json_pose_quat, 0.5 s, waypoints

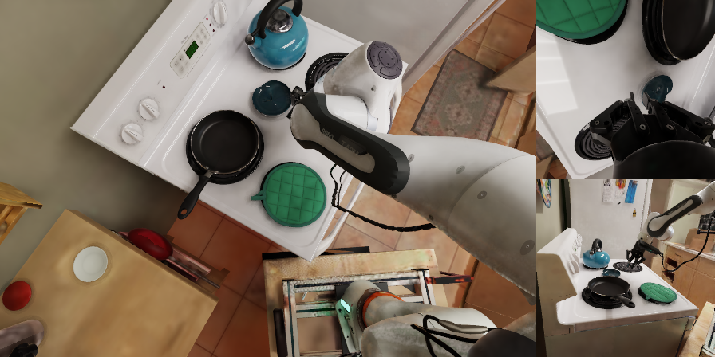R 567 178 82, 23 26 -94, 54 77 34, 25. Camera 225 300 749, 22 -2 -97, -6 -100 1
{"arm": {"position": [0.567, 0.178, 0.082], "rotation": [0.072, 0.298, 0.938, 0.161], "gripper": 0.025}}

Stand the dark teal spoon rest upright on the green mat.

{"arm": {"position": [0.606, 0.182, 0.066], "rotation": [0.063, 0.281, 0.937, 0.196]}}
